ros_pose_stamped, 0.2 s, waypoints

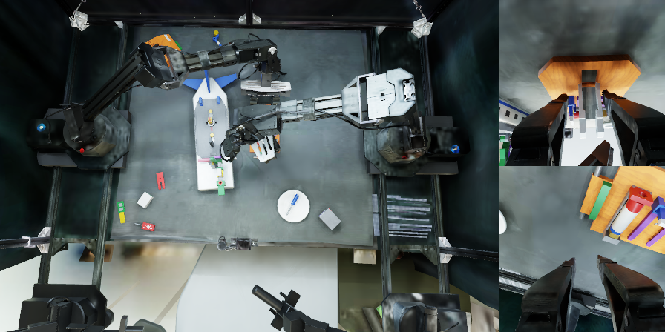R -24 -89 73, -9 -44 -89, 93 28 -23, 22. L 90 -54 25, -56 1 -83, 1 -100 -2, 36. Camera -248 -16 963, 18 0 -98, 3 -100 0
right_pose: {position: {x: -0.0240, y: -0.0894, z: 0.0727}, orientation: {x: 0.564, y: 0.793, z: -0.210, w: 0.093}}
right_gripper: {position: 0.0217}
left_pose: {position: {x: 0.0903, y: -0.0536, z: 0.0251}, orientation: {x: -0.956, y: -0.008, z: 0.295, w: 0.008}}
left_gripper: {position: 0.0357}

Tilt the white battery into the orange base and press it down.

right_pose: {position: {x: -0.0507, y: -0.1108, z: 0.0793}, orientation: {x: 0.438, y: 0.857, z: -0.269, w: 0.033}}
right_gripper: {position: 0.0324}
left_pose: {position: {x: 0.1027, y: -0.0538, z: 0.0848}, orientation: {x: -0.961, y: 0.018, z: 0.275, w: -0.021}}
left_gripper: {position: 0.0362}
